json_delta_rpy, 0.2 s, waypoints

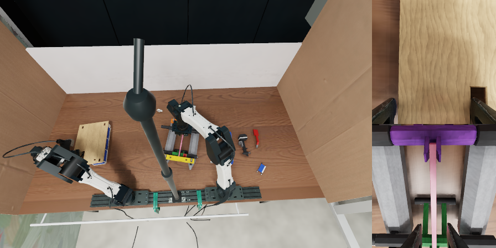R 308 -41 134, 0 2 -100, -20 -98 -2, 23. L 250 578 45, 49 -6 -87, 4 -99 10, 66. Camera -149 -35 1010, 51 -3 -86, -5 -100 0

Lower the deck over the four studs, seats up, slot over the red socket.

{"right": {"rotation": {"roll": 0.1, "pitch": 0.1, "yaw": 0.1}, "grip": 0.23}, "left": {"position": {"x": -2.1, "y": -1.9, "z": -1.9}, "rotation": {"roll": -0.3, "pitch": 0.5, "yaw": 0.6}, "grip": 0.70}}
